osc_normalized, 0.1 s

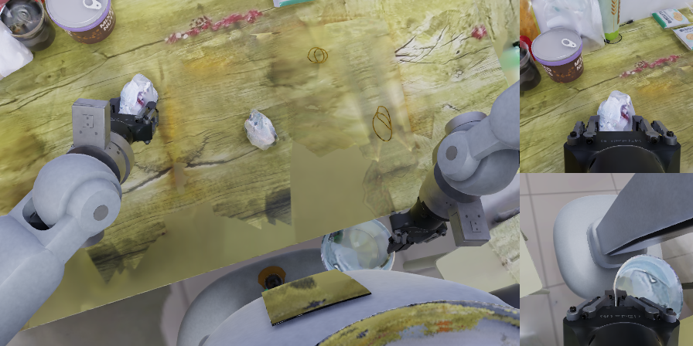R 101 -197 -60, -26 32 -91, 26 93 25, 4. L 442 130 63, 59 -26 -77, -39 -92 0, 45. Camera 101 36 1003, 18 -6 -98, -30 -95 0

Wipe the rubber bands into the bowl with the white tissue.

[0.013, 0.024, 0.002, 0.011, 0.001, 0.002, 1.00, 0.011, -0.094, -0.003, 0.002, 0.004, -0.106, 0.21]
